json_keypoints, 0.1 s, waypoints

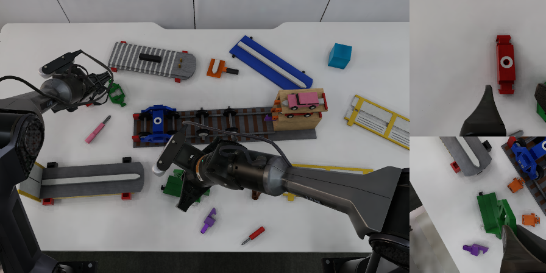R 211 36 138, 18 31 -94, 87 -49 1, 8. L 468 333 58, 40 30 -87, 60 -80 0, 58. Camera 11 5 845, 38 0 -92, -2 -100 -1
{"right": {"points": [189.7, -0.3, 250.6, 199.0, 43.2, 138.3, 223.3, 29.6, 138.5]}, "left": {"points": [420.1, 297.3, 161.8, 491.3, 302.2, 57.8, 444.7, 364.6, 58.0]}}

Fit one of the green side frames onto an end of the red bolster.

{"right": {"points": [189.9, -0.1, 251.2, 203.1, 41.6, 139.0, 220.5, 31.7, 139.2]}, "left": {"points": [422.1, 297.3, 158.2, 494.2, 301.1, 54.9, 448.4, 363.7, 54.3]}}
